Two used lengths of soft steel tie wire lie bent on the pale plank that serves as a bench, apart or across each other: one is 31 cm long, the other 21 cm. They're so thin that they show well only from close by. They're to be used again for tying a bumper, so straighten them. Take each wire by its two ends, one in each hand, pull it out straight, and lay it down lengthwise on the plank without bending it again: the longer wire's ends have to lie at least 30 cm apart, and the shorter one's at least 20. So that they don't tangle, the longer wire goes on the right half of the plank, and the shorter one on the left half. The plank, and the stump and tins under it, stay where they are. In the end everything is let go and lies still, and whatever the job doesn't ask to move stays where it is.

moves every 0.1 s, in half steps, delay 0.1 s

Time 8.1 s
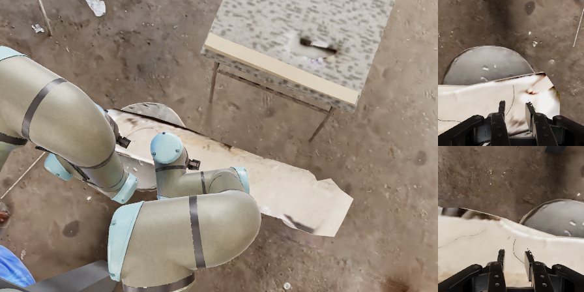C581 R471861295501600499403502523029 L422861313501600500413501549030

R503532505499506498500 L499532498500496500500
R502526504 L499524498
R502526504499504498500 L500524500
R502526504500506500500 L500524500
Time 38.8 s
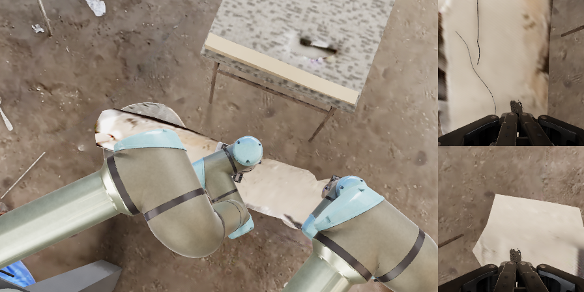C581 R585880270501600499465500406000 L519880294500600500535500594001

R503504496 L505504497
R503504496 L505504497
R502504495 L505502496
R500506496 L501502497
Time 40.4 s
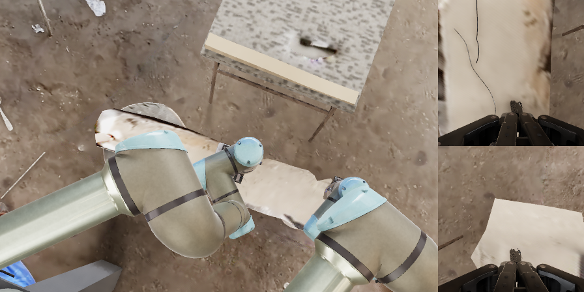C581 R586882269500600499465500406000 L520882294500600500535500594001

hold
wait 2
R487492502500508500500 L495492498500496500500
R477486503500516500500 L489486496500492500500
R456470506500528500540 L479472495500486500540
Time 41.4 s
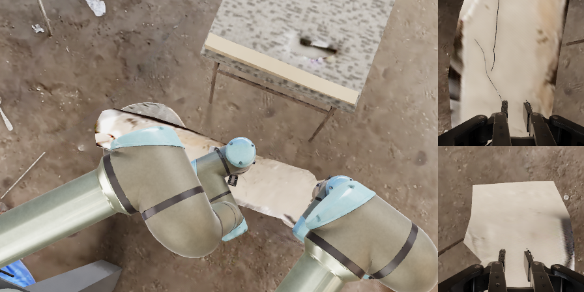C581 R574875270500600499440499420040 L513875292500600499523501597035

R438456510500540500540 L471456492499480498540
R438456510500542500534 L474458493499480498540
R438456510500542500520 L474456493499482498529
R438456510500542500507 L474456493499482498517
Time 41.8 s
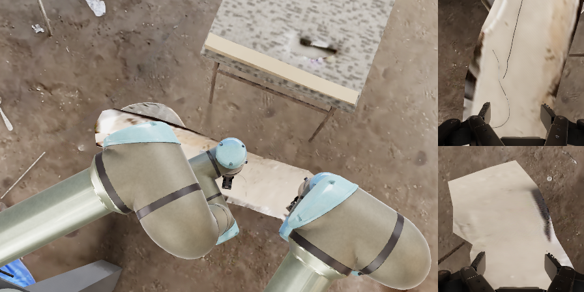C581 R564869271499600498424498435083 L508869290501600498513501599076

R437456509500542500500 L473456491499482498506
R436456509501542502500 L473456491497482499500
R437456509501542502500 L473456491497482499500
R436456511500542500500 L472456494500482500500
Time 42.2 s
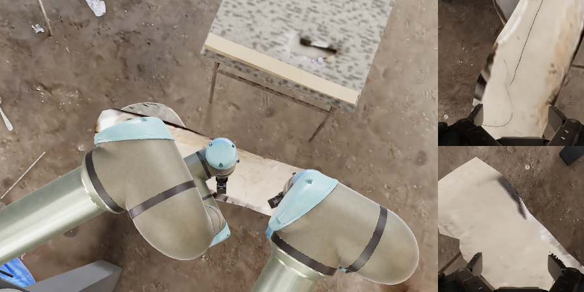C581 R552862272498600499409498458087 L503861289502600497501503600088

R438456510500542500500 L471456492500480500500
R437456509500540500500 L472456494499480498500
R437456509500540500500 L473456491499480498500
R436456509500542500500 L474458493499482498500
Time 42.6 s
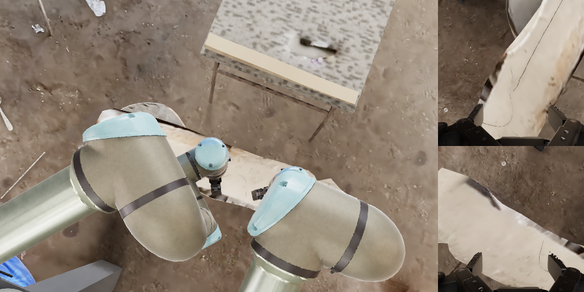C581 R541854273497600499402497483087 L497854287502600497489503599088

R437456509500542500500 L473456491500482500500
R437456509501542502500 L472456494499482498500
R436456509500540500500 L471456492499482498500
R448464508500534500500 L478464495499484498500
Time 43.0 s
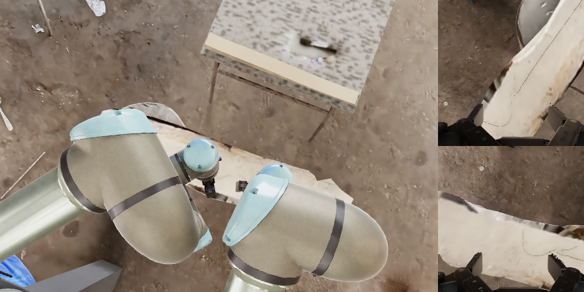C581 R529847274497600500400497509087 L492847285503600497478504597088

R458472505500526500500 L484472495499488498500
R481484503500514500500 L493484499500494500500
R490492503 L497492499
R501496502 L503496501
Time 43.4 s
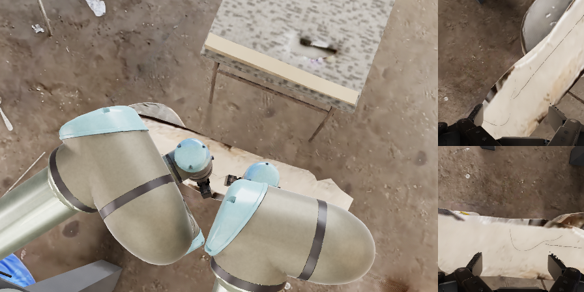C581 R523843275497600500403497524087 L489843284504600496472505596088

R499496503 L504496500
R499496503 L503496501
R499498503 L503496501
hold
hold
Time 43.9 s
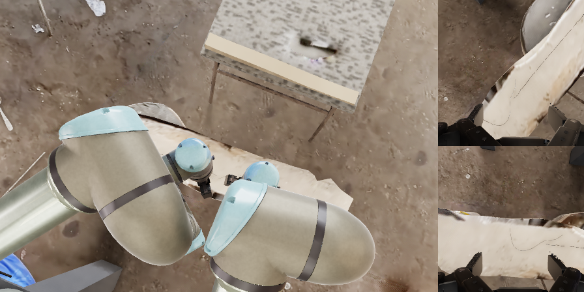C581 R523842275497600500403497524087 L489843284504600496472504596088

hold
hold
R501510502500498500460 L500512500500500500460
R501522502500498500460 L500524500500500500460
R499534498500496500460 L500536500499500498460
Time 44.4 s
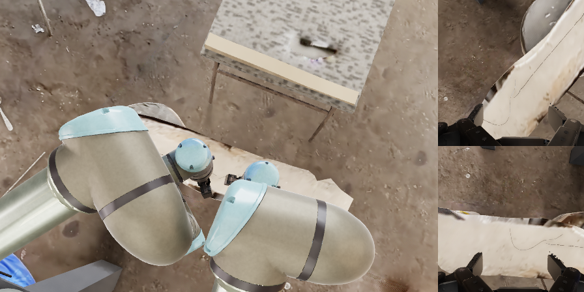C581 R523844276497600500403497523069 L489844285504600497472504596074

R500528496500498500460 L499528498500500500460
R500528496500496500477 L499526498500500500471
R499530498500496500483 L497528499500500500483
R499536498 L497536499499498498495
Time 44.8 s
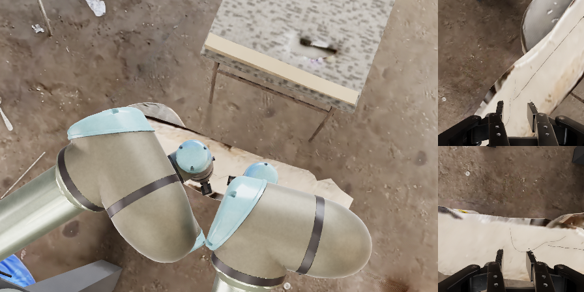C581 R523848276497600500402497522031 L489848284504600497472504596033

R498536496500496500500 L497536499
R500536496 L497536499
R500538496499494503500 L497536499
R501530497 L497530499
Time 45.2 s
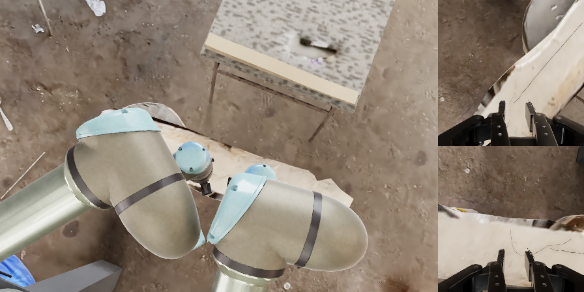C581 R523854276497600500402497520029 L489854284505600496471505596030

R500530496 L497530499
R498530496500498500500 L497532499
R498536496500496500500 L497536499
R498536496 L497536499
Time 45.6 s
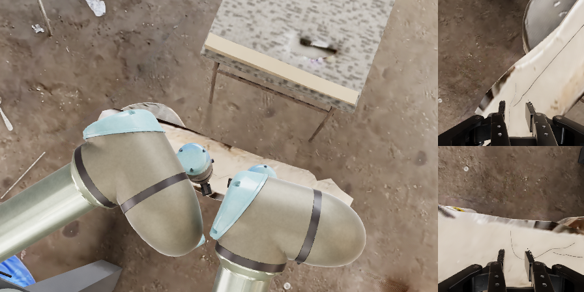C581 R523860276496600500402496517029 L489860284505600496471505596030

R500538496500496500500 L497536499
R500536496500496500500 L497536499502500499500
R500530496 L497530499
R500528496500496500500 L497530499
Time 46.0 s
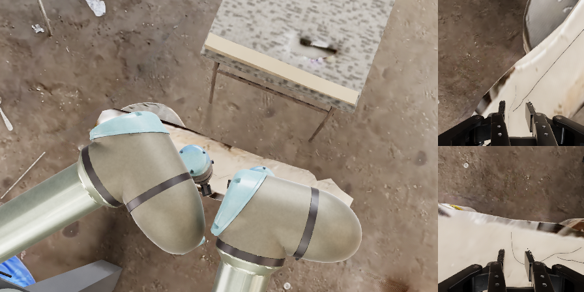C581 R523865276496600501401496515029 L489865284505600497471504596030

R501530497 L500530500
R501532497500496500500 L499532498
R500530496 L497528499
R500526496498496501500 L496526497
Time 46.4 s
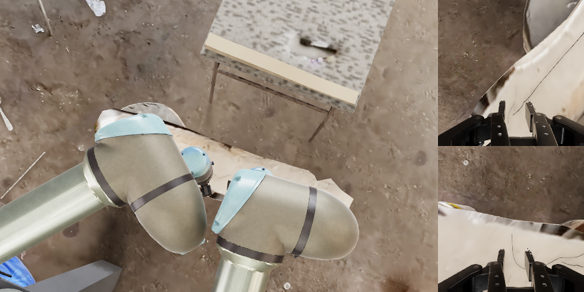C581 R523870276496600501401496513029 L489870284505600497471504596030

R500524496 L497524499
R500522496 L497522499
R500520496500498500500 L497520499
R498518496 L497518499
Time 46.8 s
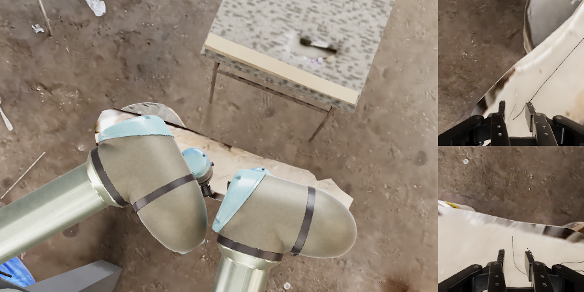C581 R523873275496600500401496512029 L489874284505600497471504596030

R498518496 L497516499499500498500
R500514496 L497514499
R500512496 L497512499
R500512496500498500500 L497512499
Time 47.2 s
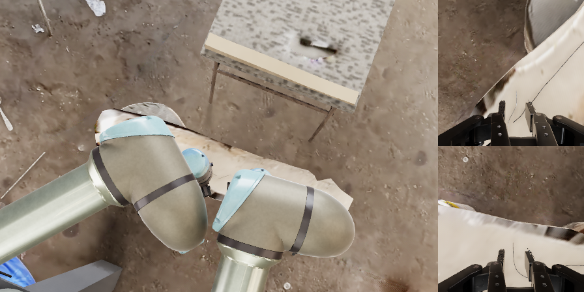C581 R523876276496600501401496511029 L489876284506600497471505596030

R500514496 L497512499
R500512496 L497512499
R500510496 L497512499
R500510496 L497510499
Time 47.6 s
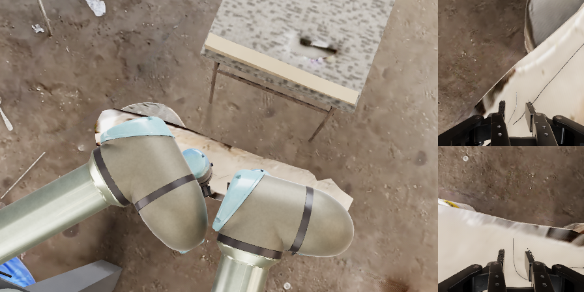C581 R523877275496600501401496510029 L489877284506600497471505596030

R501510497498498501500 L497510499
R501510497 L497508499
R500510496 L497510499
R497510495 L497510499
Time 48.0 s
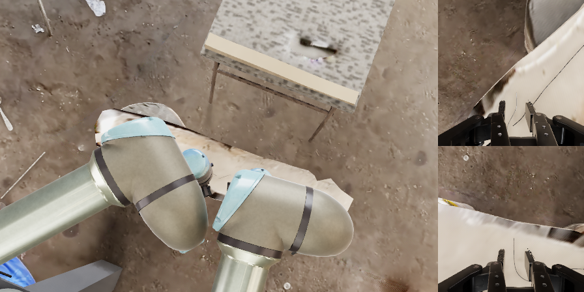C581 R523878276496600500401496509029 L489879284506600497471505596030

R498510496 L497510499
R498508496 L496508497
R498510496 L496508497
R499508494 L497508499
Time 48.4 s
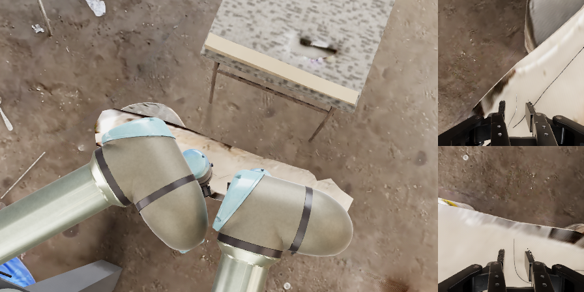C581 R523879276496600500401496509029 L489880284506600497471505596030

R498510496500498500500 L497510499
R499508494 L497510499
R500508496 L497508499
R500506496 L497506499
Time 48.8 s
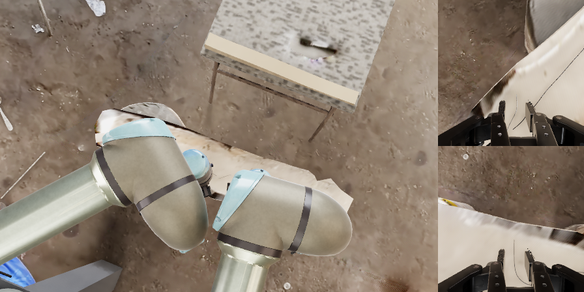C581 R523880276496600500400496509029 L489881284506600497471505596030

R498504496 L497504499
R499504494 L497504499
R500504496
R500504496
R498502496
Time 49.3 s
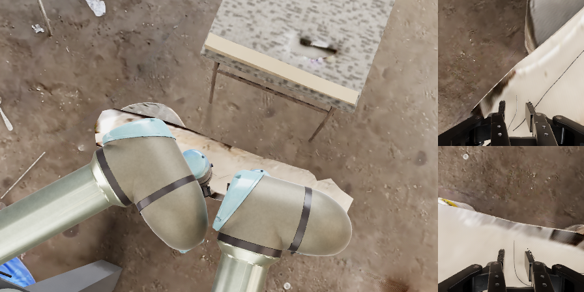C581 R523881275496600500400496508029 L489881284506600497471505596030

hold
hold
hold
hold
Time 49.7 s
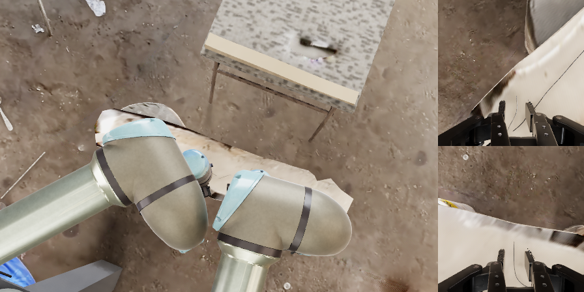C581 R523881275496600500400496508029 L489881284506600497471505596030

R500502500500500500485 L500502500500500500485
R500504500500500500485 L500504500500500500485
R501504497500500500486 L501504502500500500486
R502504499 L501504502
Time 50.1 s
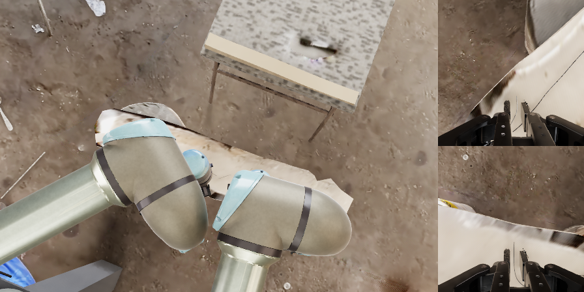C581 R523881275496600500400496508015 L489882284506600497471505596016

R502504499
R500504500500498500492 L500506500500500500492
R499504498500498500492 L500506500500500500492
R501504497500498500492 L500506500500500500492
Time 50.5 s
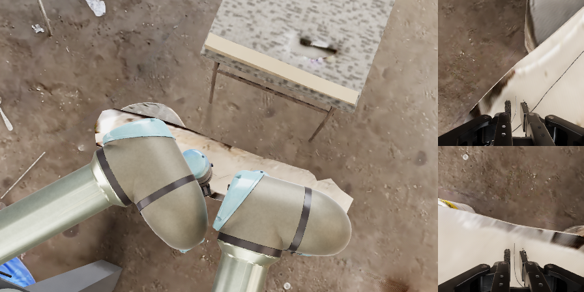C581 R523882275496600500400496508011 L489882284506600497471505596012

R501504497 L501504502
R500504500 L501504502
hold
hold
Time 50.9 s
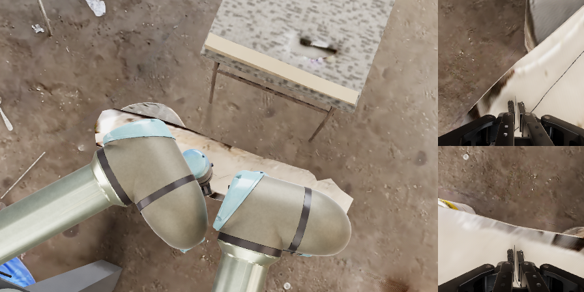C581 R523883274496600500400496507006 L489883285506600497471505596008

R500502500
L499502498
hold
hold
L502502499
R500502500
hold
L500502500
R500502500
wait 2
L500502500
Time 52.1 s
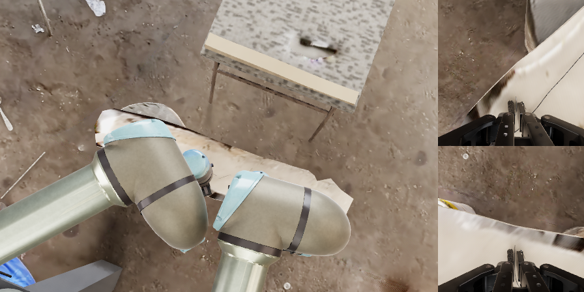C581 R523883274496600500400496507006 L489884285506600497471505596008

hold
hold
hold
hold
hold
hold
R500502500
L500502500
hold
hold
hold
hold
hold
hold
R500502500
L500502500
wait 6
R500502500 L500502500
R500504500
hold
